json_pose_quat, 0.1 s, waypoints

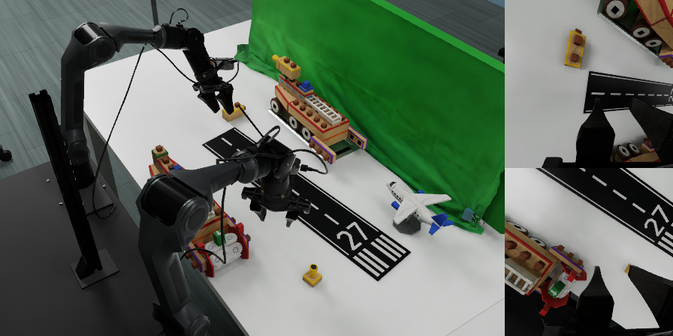R 290 -193 126, 15 14 -98, 64 -77 -1, 51. L 417 246 104, 25 -29 -92, 27 -90 36, 52. Camera -192 -832 994, 41 62 -67, 84 -55 0
{"right": {"position": [0.290, -0.193, 0.126], "rotation": [0.040, -0.936, -0.338, -0.092], "gripper": 0.051}, "left": {"position": [0.417, 0.246, 0.104], "rotation": [0.168, 0.968, 0.155, 0.100], "gripper": 0.052}}

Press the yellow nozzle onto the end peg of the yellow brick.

{"right": {"position": [0.307, -0.265, 0.108], "rotation": [0.023, -0.979, -0.182, -0.088]}, "left": {"position": [0.461, 0.298, 0.073], "rotation": [0.039, 0.984, 0.074, 0.158], "gripper": 0.053}}
